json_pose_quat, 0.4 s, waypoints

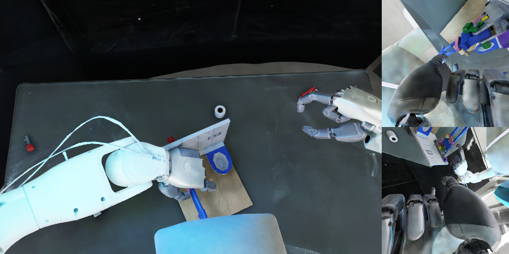R 424 -214 340, 3 78 -63, -97 -14 -21, 31, tips -43 -75 199, -39 -113 198, -20 -77 98, -1 -80 91, 17 -86 81. L 303 33 201, -13 -8 -99, 35 -94 3, 28, tips -46 80 196, -44 115 195, -20 75 101, 1 78 94, 18 84 83. Camera 176 51 1037, 33 -2 -94, -6 -100 0
{"right": {"position": [0.424, -0.214, 0.340], "rotation": [0.348, -0.710, 0.557, 0.253], "gripper": 0.031, "thumb": [-0.043, -0.075, 0.199], "index": [-0.039, -0.113, 0.198], "middle": [-0.020, -0.077, 0.098], "ring": [-0.001, -0.080, 0.091], "little": [0.017, -0.086, 0.081]}, "left": {"position": [0.303, 0.033, 0.201], "rotation": [0.028, 0.981, 0.176, -0.073], "gripper": 0.028, "thumb": [-0.046, 0.080, 0.196], "index": [-0.044, 0.115, 0.195], "middle": [-0.020, 0.075, 0.101], "ring": [0.001, 0.078, 0.094], "little": [0.018, 0.084, 0.083]}}

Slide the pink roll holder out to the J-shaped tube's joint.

{"right": {"rotation": [0.348, -0.710, 0.558, 0.253], "gripper": 0.033, "thumb": [-0.043, -0.076, 0.199]}, "left": {"position": [0.324, 0.044, 0.187], "rotation": [0.008, 0.984, 0.180, -0.005], "gripper": 0.033, "index": [-0.045, 0.116, 0.196], "ring": [0.000, 0.078, 0.094]}}
